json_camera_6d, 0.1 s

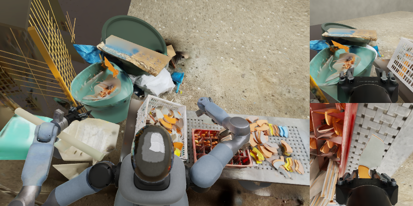R 496 152 1476, 52 49 70, -18 -74 65, 33. L -431 35 1160, 37 -36 86, 87 46 -18, 63. Camera 1447, 2 -53 -85
{"right": {"position": [0.496, 0.152, 1.476], "rotation": [-0.833, 0.466, 0.298, -0.180, -0.738, 0.650], "gripper": 0.033}, "left": {"position": [-0.431, 0.035, 1.160], "rotation": [0.328, -0.811, -0.485, 0.871, 0.458, -0.177], "gripper": 0.063}}

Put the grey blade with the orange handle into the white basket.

{"right": {"position": [0.474, 0.137, 1.452], "rotation": [-0.819, 0.516, 0.251, -0.274, -0.736, 0.619], "gripper": 0.000}, "left": {"position": [-0.404, 0.034, 1.158], "rotation": [0.410, -0.741, -0.531, 0.815, 0.560, -0.152], "gripper": 0.032}}
